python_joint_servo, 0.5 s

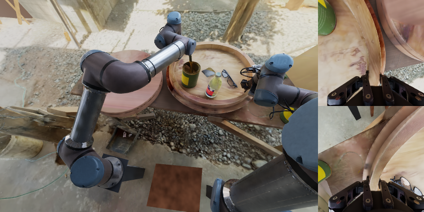R joints 78 -71 114 -150 -94 12, 605 -360 82, 26 -13 -96, 40 91 -1, 29. L joints 65 -36 51 -115 -87 -10, 850 116 86, 19 -4 -98, 25 97 1, 34. Camera 78 0 764, 43 20 -88, 23 -97 -11
right.servo_j([1.363, -1.239, 1.996, -2.612, -1.638, 0.210])
right.gripper.move(0.029)
left.servo_j([1.142, -0.632, 0.883, -2.002, -1.526, -0.169])
left.gripper.move(0.034)

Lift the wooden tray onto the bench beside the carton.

right.servo_j([1.364, -1.220, 2.004, -2.652, -1.639, 0.210])
right.gripper.move(0.000)
left.servo_j([1.141, -0.632, 0.895, -2.031, -1.526, -0.171])
left.gripper.move(0.000)
